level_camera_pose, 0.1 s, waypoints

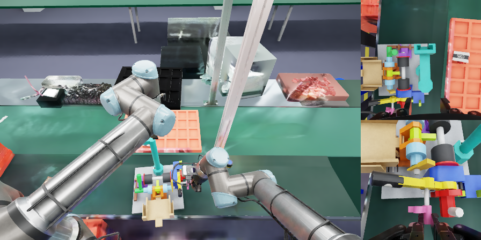R 52 875 409, -26 95 15, -5 -17 98, 14. L -106 633 515, 1 100 1, -7 -1 100, 48. Camera 974, 0 73 68, 100 0 0
R513719352474595515495483598014 L473658379501600501493499600048

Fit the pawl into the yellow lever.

R512719352475596515495483598000 L473658379501600501492499600047
